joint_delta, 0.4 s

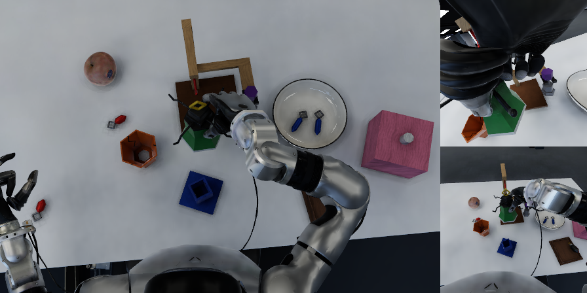R joints -77 -51 62 -20 32 66 20, 323 -17 198, -18 48 -86, -98 -12 14, 53, tips -16 -63 139, -16 -131 135, 0 -77 86, 15 -79 83, 27 -83 74. L joints 35 40 23 -1 -27 -25 0, 236 340 194, 79 -61 -1, 58 75 32, 43, tips -3 69 135, -4 126 132, 6 81 80, 21 84 75, 35 84 71. Camera 69 -38 956, 26 0 -97, -1 -100 0

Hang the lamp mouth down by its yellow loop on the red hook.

R490526527589468433524487i500500500 L500500500500500500500498t500500500i500501500m500500500r500500500
